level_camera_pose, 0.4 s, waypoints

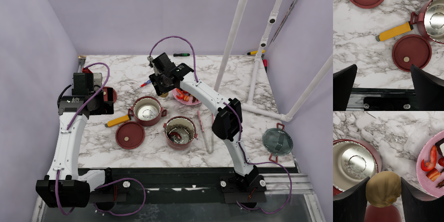R -12 826 581, -32 83 45, 84 3 54, 49. L -264 749 430, -3 81 58, 100 0 4, 86. Camera 972, 1 87 49, 100 -1 0
R497707395468583545584503554049 L434687357497581558600500504086

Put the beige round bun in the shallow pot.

R472709387450575544562496578042 L434687356498582557600500503086
